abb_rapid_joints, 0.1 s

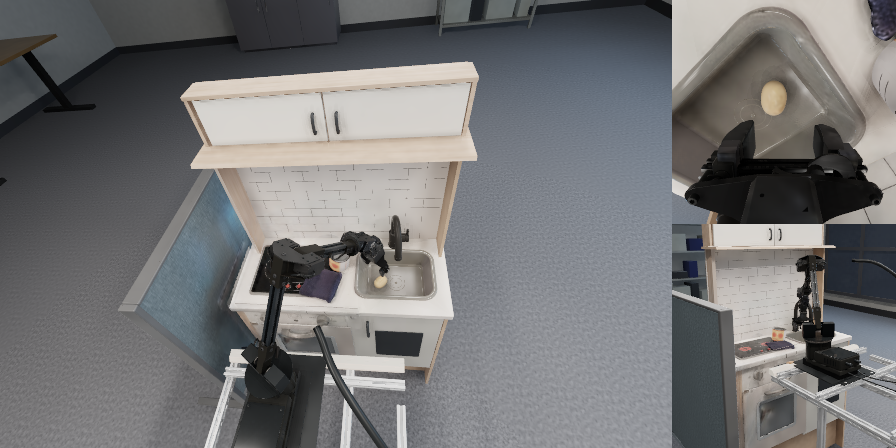R joints -31 31 5 8 38 0, 347 -213 42, 22 -12 -97, 60 80 4, 55. Camera -194 -258 829, 66 18 -73, 13 -98 -12
MoveAbsJ [-31.4,31.1,5.3,7.6,37.8,0.5], vmax, fine, tool0;
g_MoveTo 54.9;

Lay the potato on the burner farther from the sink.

MoveAbsJ [-33.0,32.6,5.9,7.1,37.8,0.2], vmax, fine, tool0;
g_MoveTo 55.4;
